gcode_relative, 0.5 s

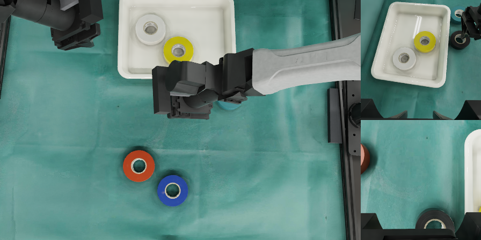R 16 -44 35, -3 44 -90, 100 8 1, 41. L 135 184 156, 13 -57 -82, -99 -16 -5, 41. Camera -155 8 797, 17 -3 -98, 1 -100 4

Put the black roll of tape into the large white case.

T1 G91 G1 X0.4 Y-0.6 Z-0.5 A-0.2 B-0.2 C-0.1 S41.0
T2 G91 G1 X0.0 Y0.0 Z0.0 A0.0 B0.0 C0.0 S41.7
